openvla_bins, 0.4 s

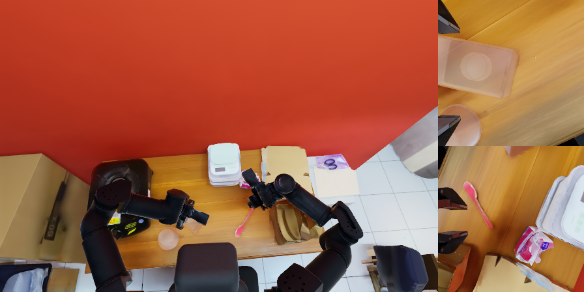R 168 266 1123, -4 38 92, 89 -41 20, 33. L -163 356 1223, 2 47 88, -40 81 -43, 107. Camera 1329, -1 -47 -88

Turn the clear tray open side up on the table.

128 128 128 128 128 128 77 135 121 131 129 145 158 255
